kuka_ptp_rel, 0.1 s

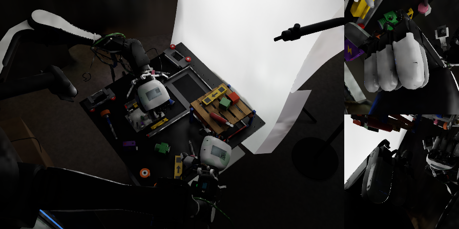R joints -73 -48 65 5 79 -21, 399 -214 120, -3 94 -35, -93 -15 -33, 73, tips 34 119 72, 36 22 79, 23 74 6, 39 72 -7, 54 70 -20. L joints 22 -82 89 -74 58 164, 381 10 45, -59 5 -81, -9 -100 0, 10, tips 37 -92 71, 35 -55 73, 19 -74 13, 34 -73 -1, 48 -73 -14. Camera 27 -540 1142, 33 39 -86, 76 -65 0

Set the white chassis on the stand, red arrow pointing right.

R: PTP_REL {A1 5.29, A2 -0.43, A3 0.20, A4 -6.96, A5 -4.56, A6 -1.68}
R: GRIP(59.5)
R: SET_thumb({thumb_x 0.2, thumb_y -1.0, thumb_z 0.0})
R: SET_index({index_x 0.2, index_y 1.1, index_z -0.1})
L: PTP_REL {A1 -3.40, A2 2.60, A3 -4.53, A4 5.37, A5 -2.95, A6 -6.52}
L: GRIP(16.0)
